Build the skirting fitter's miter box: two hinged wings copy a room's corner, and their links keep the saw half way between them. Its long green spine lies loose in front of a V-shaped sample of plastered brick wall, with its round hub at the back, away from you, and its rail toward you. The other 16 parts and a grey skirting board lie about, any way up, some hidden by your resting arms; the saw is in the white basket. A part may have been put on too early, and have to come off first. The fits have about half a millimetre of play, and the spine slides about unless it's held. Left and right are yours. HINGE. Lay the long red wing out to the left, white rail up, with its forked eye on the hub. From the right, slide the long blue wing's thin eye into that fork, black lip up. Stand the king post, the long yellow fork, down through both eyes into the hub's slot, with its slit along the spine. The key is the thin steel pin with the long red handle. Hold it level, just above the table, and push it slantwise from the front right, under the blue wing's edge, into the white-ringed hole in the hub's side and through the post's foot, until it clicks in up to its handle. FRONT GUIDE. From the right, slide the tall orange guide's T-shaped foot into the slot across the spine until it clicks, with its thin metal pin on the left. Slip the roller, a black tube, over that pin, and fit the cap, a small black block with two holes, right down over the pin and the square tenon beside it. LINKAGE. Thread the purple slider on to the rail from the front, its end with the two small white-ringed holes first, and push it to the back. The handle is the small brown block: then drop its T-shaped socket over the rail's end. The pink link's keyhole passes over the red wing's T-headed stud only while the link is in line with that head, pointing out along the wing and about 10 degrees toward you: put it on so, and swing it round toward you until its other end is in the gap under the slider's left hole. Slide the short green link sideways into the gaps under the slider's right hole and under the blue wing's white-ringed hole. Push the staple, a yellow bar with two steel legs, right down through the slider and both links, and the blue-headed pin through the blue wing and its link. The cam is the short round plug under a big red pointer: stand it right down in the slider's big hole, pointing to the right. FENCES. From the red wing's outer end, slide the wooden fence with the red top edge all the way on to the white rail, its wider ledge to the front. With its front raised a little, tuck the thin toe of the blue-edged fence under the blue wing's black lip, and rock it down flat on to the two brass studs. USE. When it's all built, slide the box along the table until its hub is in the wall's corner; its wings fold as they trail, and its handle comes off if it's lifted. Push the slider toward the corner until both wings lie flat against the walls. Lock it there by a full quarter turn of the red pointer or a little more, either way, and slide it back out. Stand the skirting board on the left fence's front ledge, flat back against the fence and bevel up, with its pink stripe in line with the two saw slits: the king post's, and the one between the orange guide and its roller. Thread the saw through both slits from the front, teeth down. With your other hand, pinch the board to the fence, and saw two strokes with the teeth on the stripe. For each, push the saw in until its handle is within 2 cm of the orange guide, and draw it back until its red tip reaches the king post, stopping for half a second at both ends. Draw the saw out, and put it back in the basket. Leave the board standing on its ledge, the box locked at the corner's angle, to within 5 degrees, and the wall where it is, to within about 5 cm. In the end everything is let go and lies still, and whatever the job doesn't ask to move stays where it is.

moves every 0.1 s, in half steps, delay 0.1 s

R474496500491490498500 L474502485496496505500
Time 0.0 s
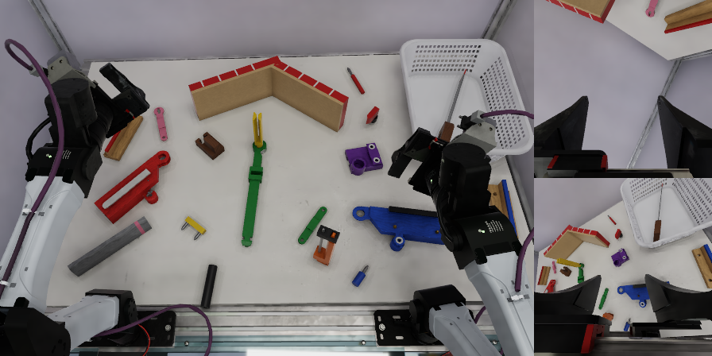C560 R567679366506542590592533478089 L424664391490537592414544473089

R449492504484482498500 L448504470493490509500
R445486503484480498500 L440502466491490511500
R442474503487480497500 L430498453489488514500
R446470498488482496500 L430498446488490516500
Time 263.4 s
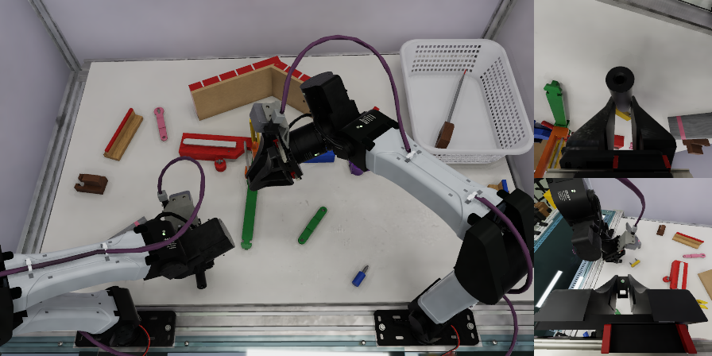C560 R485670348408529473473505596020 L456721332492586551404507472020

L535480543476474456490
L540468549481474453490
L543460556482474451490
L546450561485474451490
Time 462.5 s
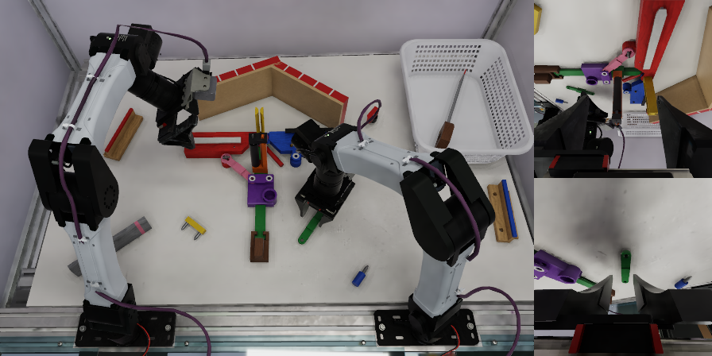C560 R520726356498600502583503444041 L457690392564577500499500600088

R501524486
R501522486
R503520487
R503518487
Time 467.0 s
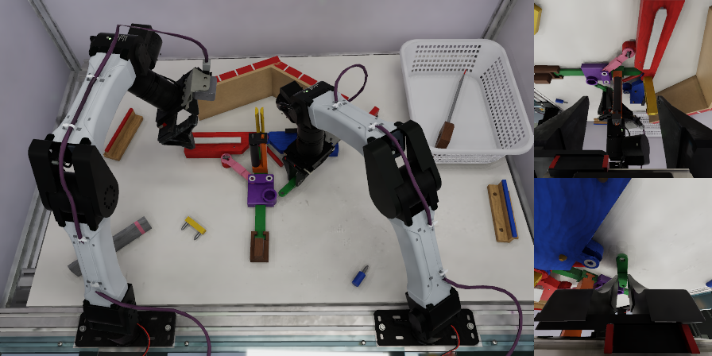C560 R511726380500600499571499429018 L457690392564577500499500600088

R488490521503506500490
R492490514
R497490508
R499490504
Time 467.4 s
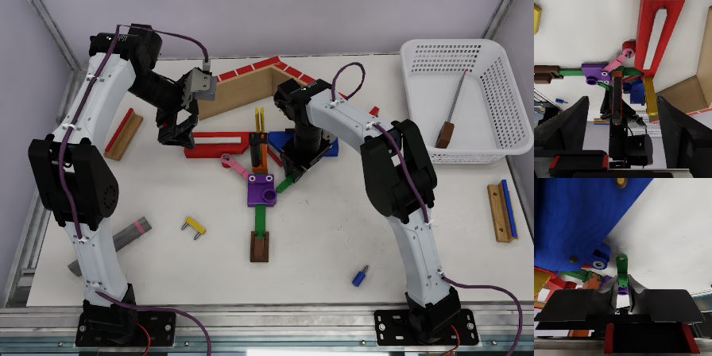C560 R509726383499600500570500429018 L457690392564577500499500600088

R499490504
R499490504
R499490504
R499490504
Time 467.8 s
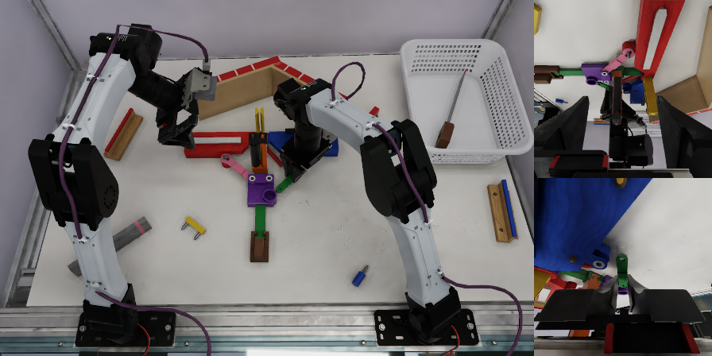C560 R509726383499600500570500429018 L457690392564577500499500600088

R500494503
hold
hold
hold
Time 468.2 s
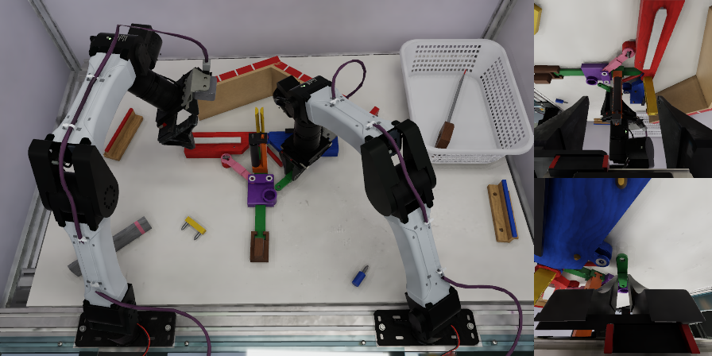C560 R509725383500600500569500427018 L457690392564577500499500600088

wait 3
R502502497
R506506492
R509506489
R509506489
R505500494
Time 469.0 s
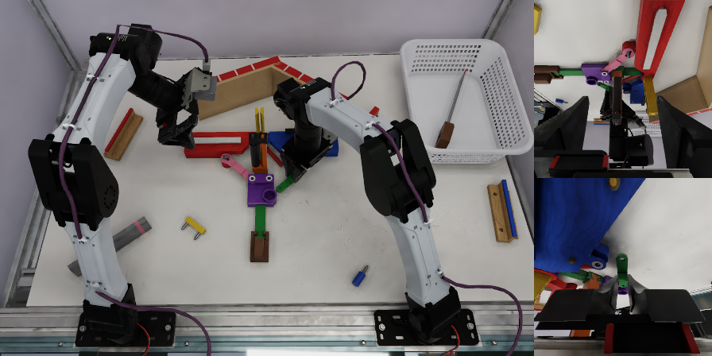C560 R510726382501600498569498427018 L457690392564577500499500600088

R499492502
R496492505505500504490
R495492506
R494492508505500504490
R493492509
R491490511505500504490
R493490509
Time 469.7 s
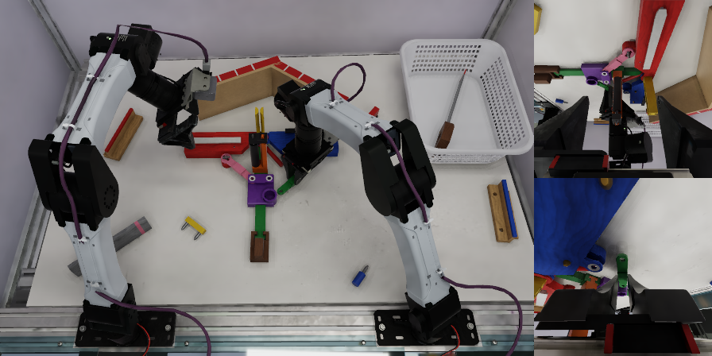C560 R510727382502600498569497427018 L457690392564577500499500600088

R494494508
R498498503
R498498503
R498498503
R498498503
R498498503
R498498503
R496498502
hold
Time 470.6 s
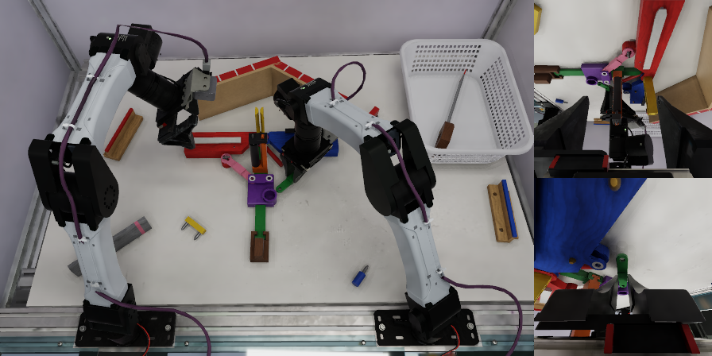C560 R510726383501600499569499427018 L457690392564577500499500600088

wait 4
R501496496
R503494492500498503490
R503494492
R503496492
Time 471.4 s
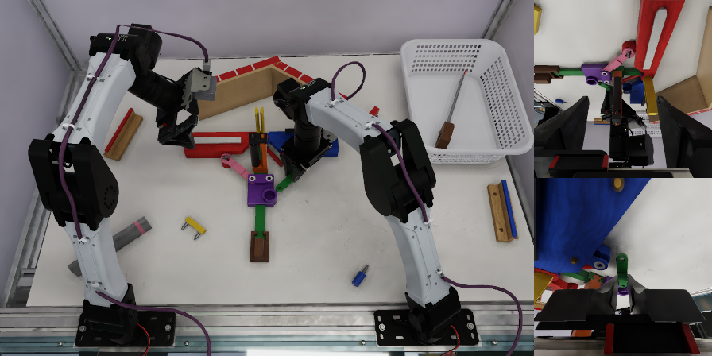C560 R509726383500600500569500427018 L457690392564577500499500600088

R502492494
R500488497
R498488499
R497488500
R497488500
R494488501
R496488502
R496488502
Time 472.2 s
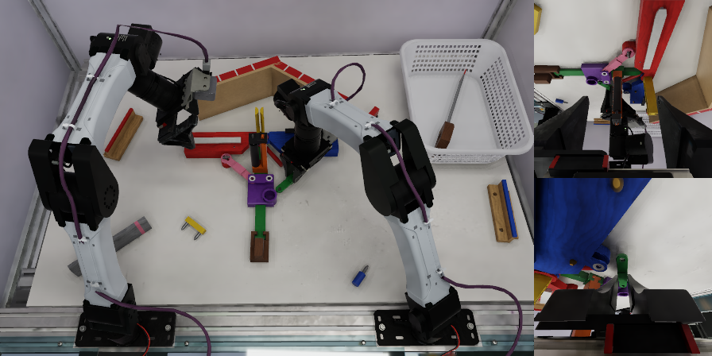C560 R509727383500600500569500427018 L457690392564577500499500600088

R496490499
R497492498
R497492498
R498494496
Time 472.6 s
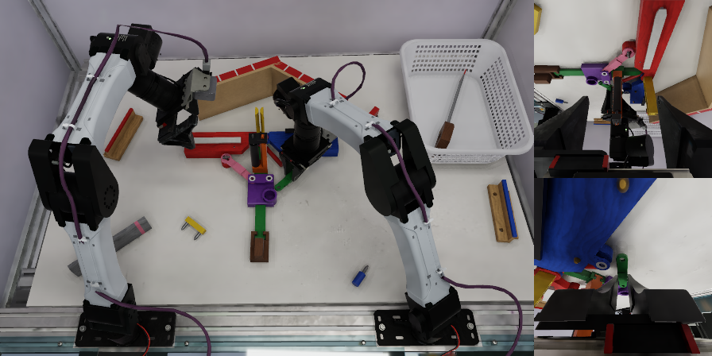C560 R509726384500600501569501427018 L457690392564577500499500600088

R499496494
R501500493
R502502494
R501502496
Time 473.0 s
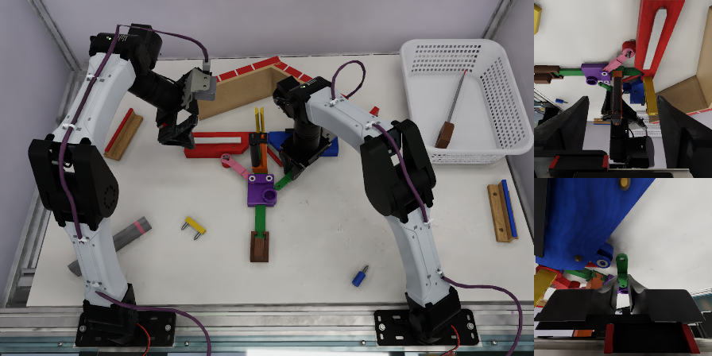C560 R509725384499600501569501427018 L457690392564577500499500600088

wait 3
R505502494
R509504489
R509504485
R508502486
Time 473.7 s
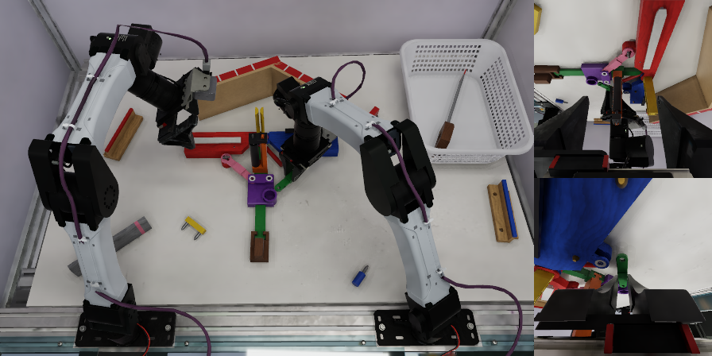C560 R509726383499600500569500428018 L457690392564577500499500600088

R502492497
R495484506506500505490
R491484511506500505490
R491486511506502505490
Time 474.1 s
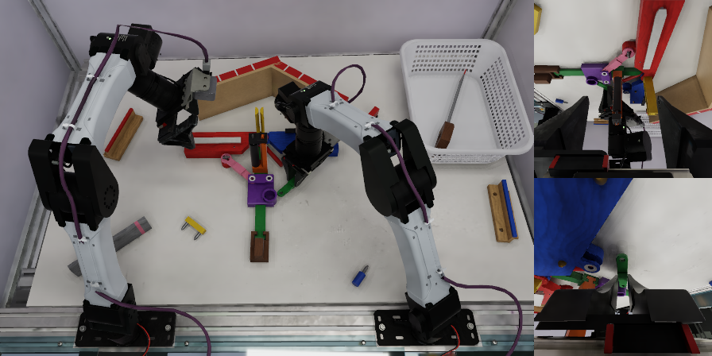C560 R510727380501600497569497428018 L457690392564577500499500600088

R492486514508502503490
R491486515508502503490
R489486517508500503490
R489486517508500503490
R491486515508500503490
R490488513
R491490511
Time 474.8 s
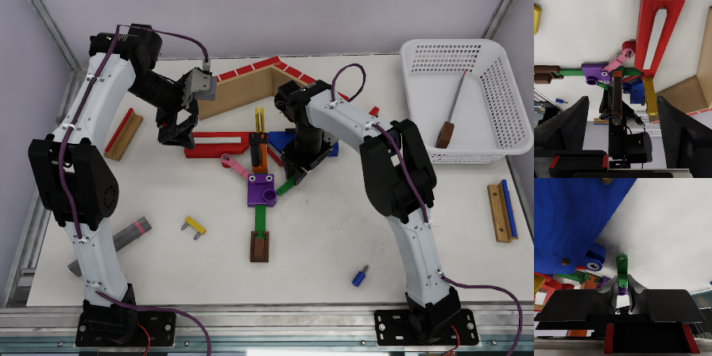C560 R510727381501600497569498428018 L457690392564577500499500600088

R491490511
R495494509
R498496506
R501498506
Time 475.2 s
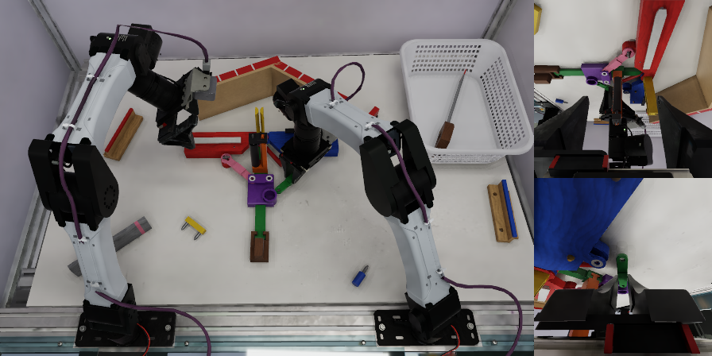C560 R509726382500600499569499428018 L457690392564577500499500600088

R500498503
R500498503
hold
hold
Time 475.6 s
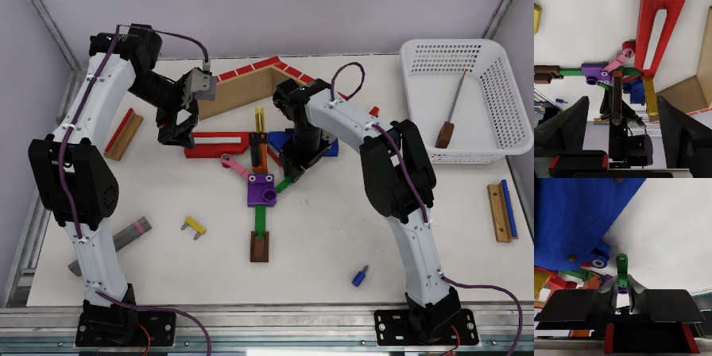C560 R509726382499600499569500428018 L457690392564577500499500600088

hold
R501496506
R500494510
R497494513
R498500509
R502510501495500496490
R502516501494500495490
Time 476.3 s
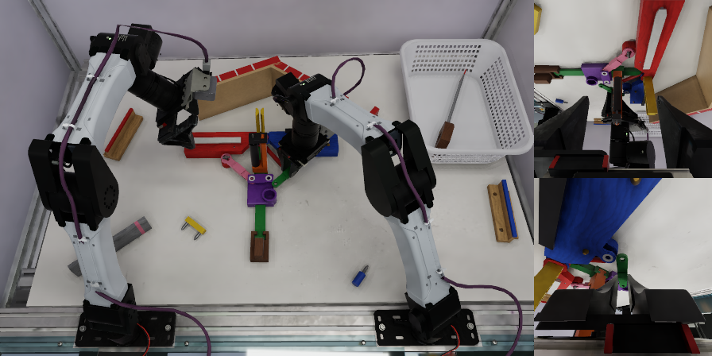C560 R507723385497600503569504428018 L457690392564577500499500600088

R502520501492500494490
R501524498491500493490
R505534494489500491490
R509544489486500489490
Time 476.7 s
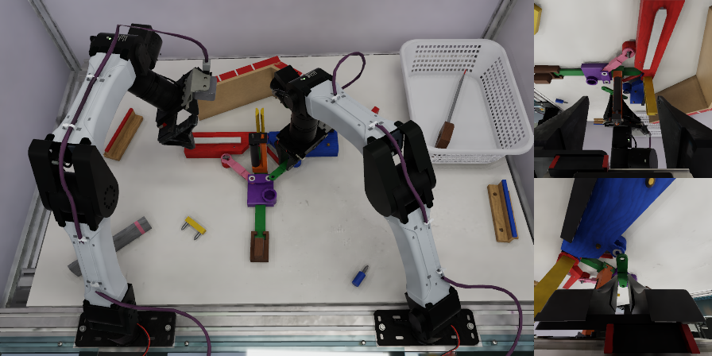C560 R505719388495600507569508428018 L457690392564577500499500600088

R509546485486500489490
R508544486486500489490
R509542485487500490490
R511540486487500490490
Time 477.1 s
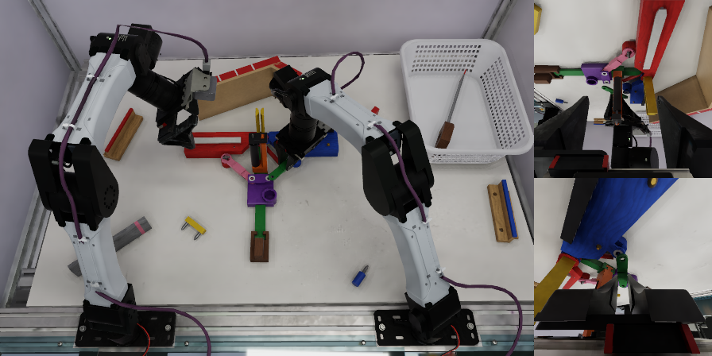C560 R505720388495600506569507428018 L457690392564577500499500600088

R511542486487500490490
R510538487489500491490
R507526491492500494490
R506516492494500495490
